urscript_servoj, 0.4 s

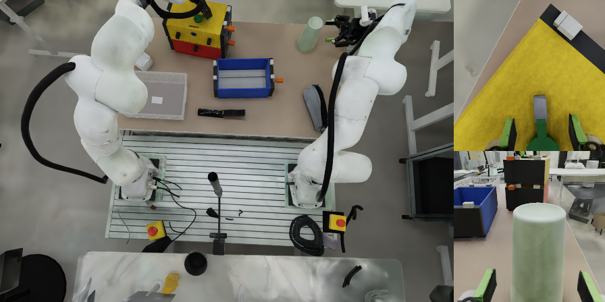R joints -5 51 -32 -81 87 61 -133, 643 -444 111, 3 99 -10, 100 -3 0, 81. L joints -44 17 24 -89 -15 116 41, 626 102 218, 12 -17 -98, -82 -57 0, 54. Camera -173 -29 1164, 22 1 -98, 4 -100 0
servoj([-0.0884, 0.8941, -0.5545, -1.4101, 1.5120, 1.0654, -2.3259]) # right
rq_move(1) # right
servoj([-0.7659, 0.3024, 0.4125, -1.5620, -0.2532, 2.0254, 0.7087]) # left
rq_move(86) # left

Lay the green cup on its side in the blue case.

rq_move(3) # right
servoj([-0.7640, 0.3028, 0.4132, -1.5508, -0.2526, 2.0144, 0.7088]) # left
rq_move(81) # left
